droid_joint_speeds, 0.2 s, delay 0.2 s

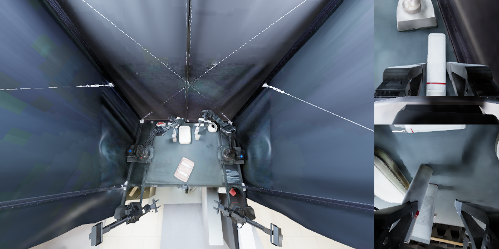R joints -62 27 -8 28 93 30, 300 -189 114, -53 24 -81, -16 -97 -18, 60. L joints 40 53 -33 33 99 -131, 380 179 29, 15 67 -73, 97 -23 -1, 27. Camera -226 8 1254, 44 -1 -90, 1 -100 2

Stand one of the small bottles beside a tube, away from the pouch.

[0.04, -0.07, -0.02, -0.29, -0.01, -0.57, 0.00, 0.24, -0.48, 0.39, -0.50, -0.37, 0.27, 1.00]
